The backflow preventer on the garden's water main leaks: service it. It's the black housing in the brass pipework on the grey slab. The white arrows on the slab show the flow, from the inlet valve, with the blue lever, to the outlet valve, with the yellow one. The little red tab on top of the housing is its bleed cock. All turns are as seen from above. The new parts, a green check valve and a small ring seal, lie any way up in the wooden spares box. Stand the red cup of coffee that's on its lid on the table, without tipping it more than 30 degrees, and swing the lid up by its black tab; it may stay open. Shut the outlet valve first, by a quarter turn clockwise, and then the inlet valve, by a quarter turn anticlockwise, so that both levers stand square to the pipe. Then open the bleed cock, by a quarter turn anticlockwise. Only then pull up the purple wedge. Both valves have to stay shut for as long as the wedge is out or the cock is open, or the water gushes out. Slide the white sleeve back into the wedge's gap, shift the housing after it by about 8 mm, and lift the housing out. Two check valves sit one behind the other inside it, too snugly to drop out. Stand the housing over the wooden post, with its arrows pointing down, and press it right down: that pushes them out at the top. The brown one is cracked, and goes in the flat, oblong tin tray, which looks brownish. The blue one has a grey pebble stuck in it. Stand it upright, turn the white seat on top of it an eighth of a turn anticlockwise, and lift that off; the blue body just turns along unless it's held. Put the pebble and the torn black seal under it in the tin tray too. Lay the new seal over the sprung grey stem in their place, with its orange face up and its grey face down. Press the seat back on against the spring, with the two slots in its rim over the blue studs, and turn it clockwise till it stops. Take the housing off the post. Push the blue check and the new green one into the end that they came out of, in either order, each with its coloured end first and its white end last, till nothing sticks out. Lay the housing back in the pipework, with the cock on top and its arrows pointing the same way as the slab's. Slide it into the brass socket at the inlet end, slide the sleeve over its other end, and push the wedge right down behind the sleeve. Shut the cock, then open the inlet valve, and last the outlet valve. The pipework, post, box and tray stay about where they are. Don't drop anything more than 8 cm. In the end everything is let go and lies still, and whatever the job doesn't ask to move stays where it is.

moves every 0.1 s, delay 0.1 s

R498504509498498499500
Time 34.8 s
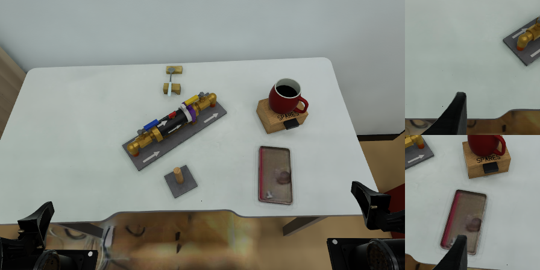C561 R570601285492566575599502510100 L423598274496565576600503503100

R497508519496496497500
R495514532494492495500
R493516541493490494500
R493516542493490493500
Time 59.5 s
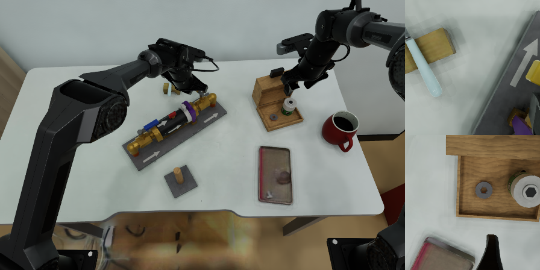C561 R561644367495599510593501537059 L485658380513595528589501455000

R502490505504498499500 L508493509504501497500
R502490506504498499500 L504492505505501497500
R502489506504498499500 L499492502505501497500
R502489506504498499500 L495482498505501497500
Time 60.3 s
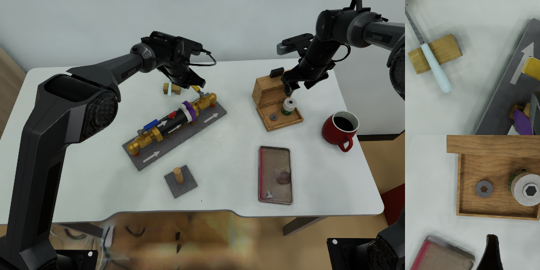C561 R561644366495599510593501537059 L484649380515593532589502454000

R502492505503499499500 L495494494
R502493505503499499500 L496500494
R502493505503499499500 L496501495
R502494505503499499500 L496500495
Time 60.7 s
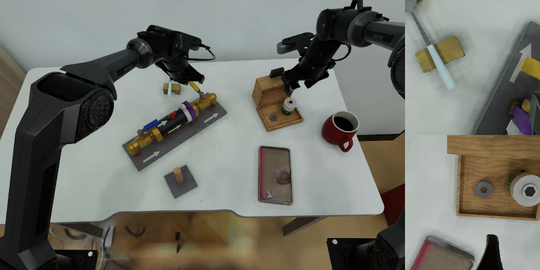C561 R561644367495599511593500537059 L483647380515593533589502454000

R502494505503499499500 L496500495
R502493505503499499500 L496500495
R502493505503499499500 L496500495
R502493505503499499500 L496500496
R502494505503499499500 L497500497
R502493505503499499500 L498501498
R502494504503499499500 L499501498
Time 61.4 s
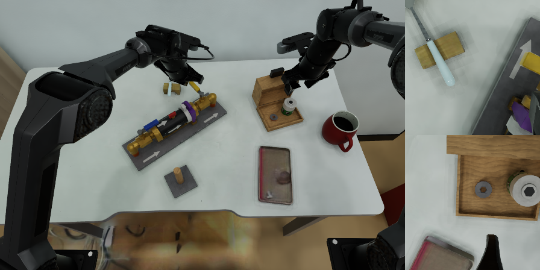C561 R561643367495599511593500537059 L483646379515594531589501454000

R501494504503499500500
R501495504
R501496504
R501496504
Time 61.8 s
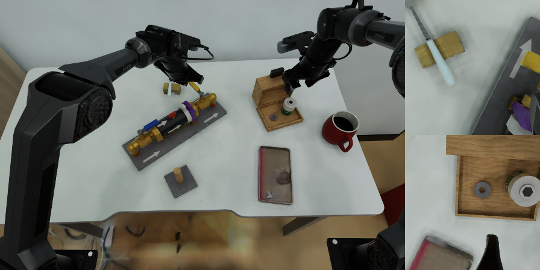C561 R561643367496599511593500538059 L483647379515594531589501454000

R501496504
R501497503
R501497503
R500497503
R500498502
R500498502
R500498503
R500498503
R500498502
R500498502
R500498502
R500498502501499500476 L494499489497497501500
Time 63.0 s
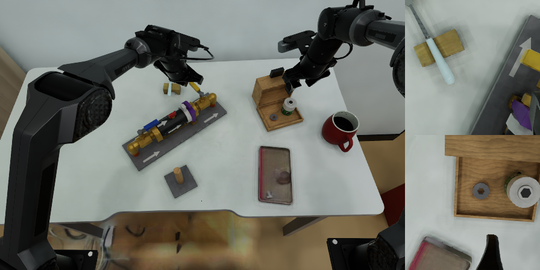C561 R562643367496599512593500538059 L483647379515594531589501454000

R500498502501499500476 L488499478495495502500
R500498502501500500486 L477499457489491503500
R500498502 L469499442485488505500
R500498502 L464499432482486506500
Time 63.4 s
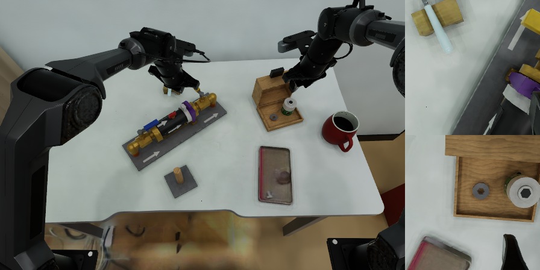C561 R562643367496599512592499538036 L478646369512596523591499459000

R500498502 L462499429481485507500
R500498502 L465503438484487507500
R500498502 L470506447486488506500
R500498502 L481509468492493504500
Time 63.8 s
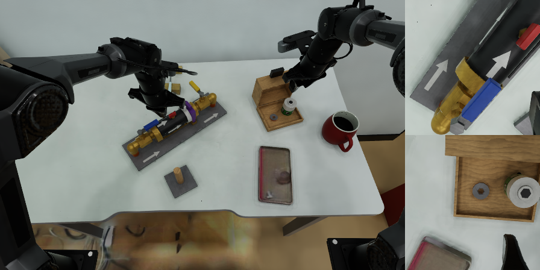C561 R562642367496599512592499538036 L467645347503600505596498473000

R500498502 L489509485496496503500
R500499502 L495514496
L498519501
R493493508504500502500 L498527502
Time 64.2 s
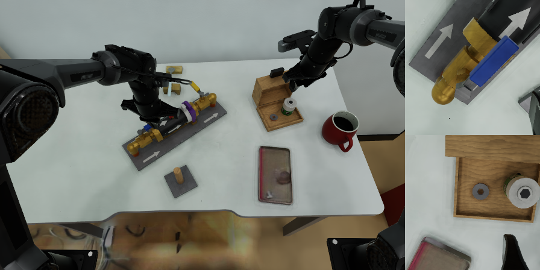C561 R562642367496599513592499538036 L464647341501600500597499478000

R485487514508500504500 L498533502
R467477525515500510500 L496527503
R451470534520500515500 L495519506
R437466537523501520500 L490510513
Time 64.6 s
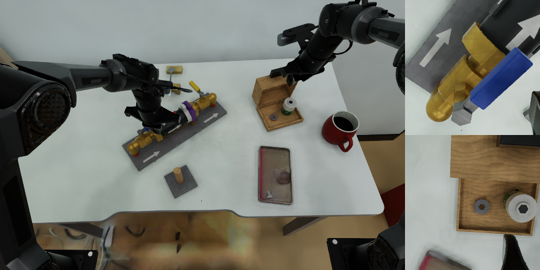C561 R558638372491597522593500537036 L464654341501600499598499478000

R431464536524502522500 L487506521
R430465531525506524500 L483503526
R430466527525510525500 L481502526
R440478518523519525500 L476502522
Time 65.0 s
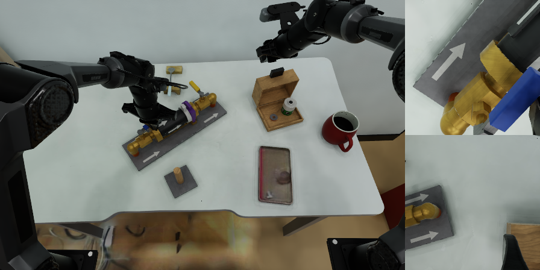C561 R537627384471583548593513534036 L460656346501600500598499479000

R450488511521525525500 L472503520
R470511497516532521500 L469503513
R486529487512536518500 L468503508
R508546477508536509500 L472504502
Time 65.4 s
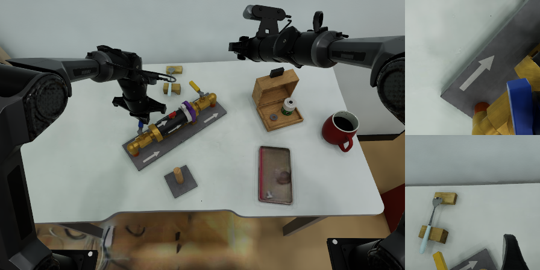C561 R521625387470561573594530513036 L453656351501600500598499478000

R523558472504534502500 L475504496
R535563467500530493500 L483504495
R541562464497527488500 L489504496
R545558461496524483500 L496504500
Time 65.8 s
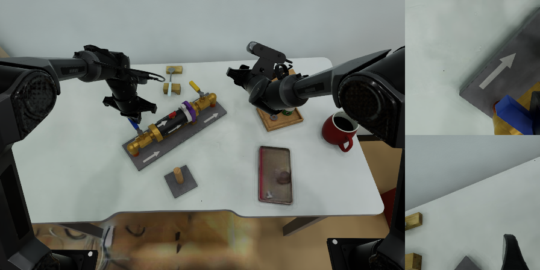C561 R528642379498557582592532480036 L447655351502600501598499478000

R546557459495521480500 L500504502
R544556459494518479500 L506493505
R542555459494515478500 L511483509
R531545469495510483500 L509476509
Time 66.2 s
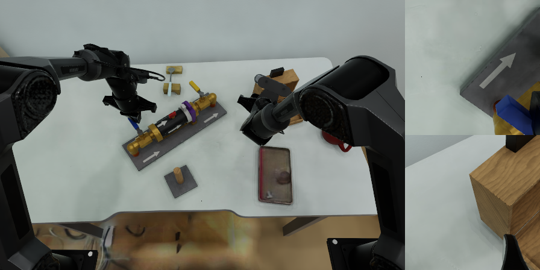C561 R543659368528557577589513457036 L448654352502600500598499479000

R521534477496506487500 L507474506
R511520487497503493500 L503482502
R504510493499501496500 L502489502
R500504497 L501496503
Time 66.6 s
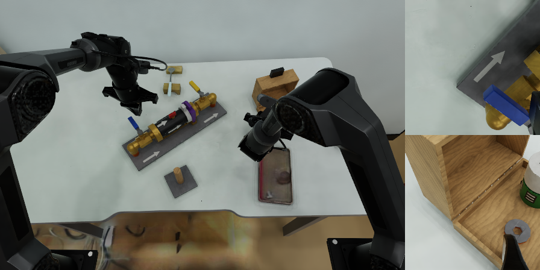C561 R550669361541556572587500451036 L449648353502600499598498479000

R499503498 L501498503
R499503498 L501498503
R499504497 L501498503
R499504497 L501498503
R499504497 L501499503
R499504497 L501498503
R499504497 L501499503
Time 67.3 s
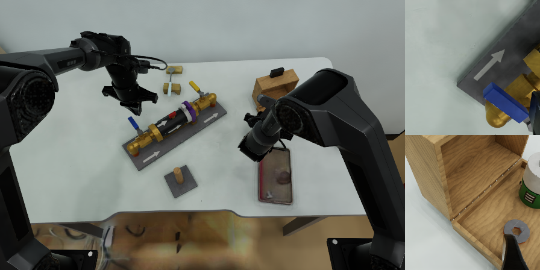C561 R550669361541556572587500451036 L449647353501600499598499479000

R500503498 L501499503
L501499503
L501499503
L501499503
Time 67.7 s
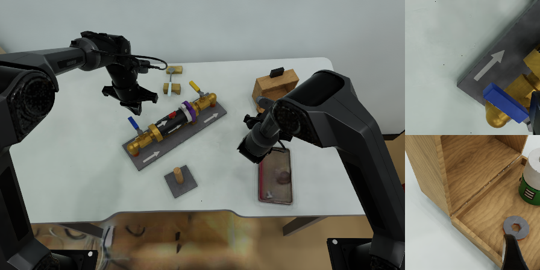C561 R550670360541555572587499451036 L450647353501600499598499479000

L501499502
hold
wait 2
R502504504
R504507508
